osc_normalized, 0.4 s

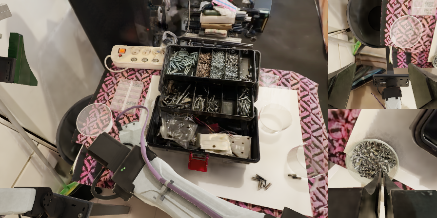R 153 52 68, 30 22 -93, 52 -85 -4, 4. L 273 357 307, 46 0 -89, 0 -100 -1, 87. Camera 80 -86 646, 43 19 -88, 21 -97 -11

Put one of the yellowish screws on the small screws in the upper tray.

[-0.121, -0.039, 0.297, 0.117, -0.085, -0.064, 1.00, 0.000, 0.000, 0.000, 0.000, 0.000, 0.000, -1.00]
